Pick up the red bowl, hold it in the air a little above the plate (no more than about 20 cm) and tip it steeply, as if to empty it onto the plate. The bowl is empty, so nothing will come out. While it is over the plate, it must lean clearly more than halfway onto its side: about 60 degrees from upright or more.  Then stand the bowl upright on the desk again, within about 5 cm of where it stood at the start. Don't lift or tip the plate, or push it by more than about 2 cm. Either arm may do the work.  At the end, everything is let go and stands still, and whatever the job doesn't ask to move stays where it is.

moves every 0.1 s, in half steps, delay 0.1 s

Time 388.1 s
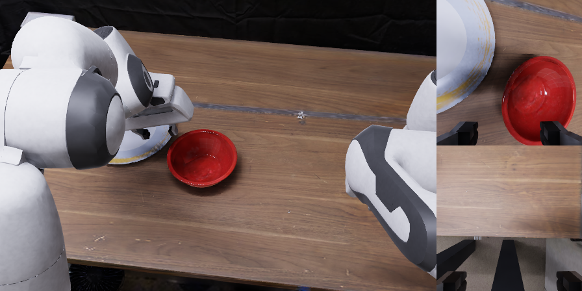C552 R576697367500600497599499489078e561609255 L468738442533594496594467489055e445618350

hold
hold
hold
hold
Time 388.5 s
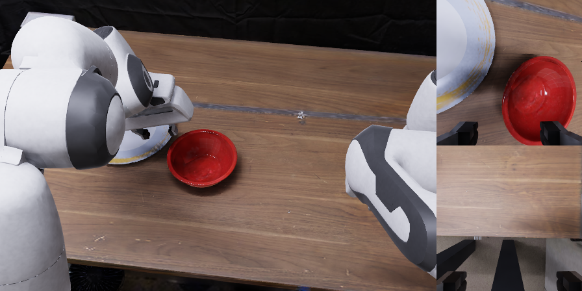C552 R576697367500600497599499489078e561609255 L468738442533594496594467489055e445618350

hold
hold
hold
hold
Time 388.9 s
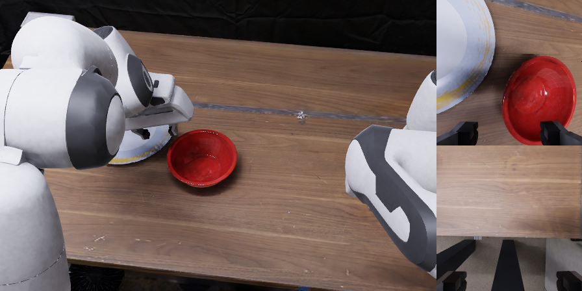C552 R576697367500600497599499489078e561609255 L468738442533594496594467489055e445618350

done
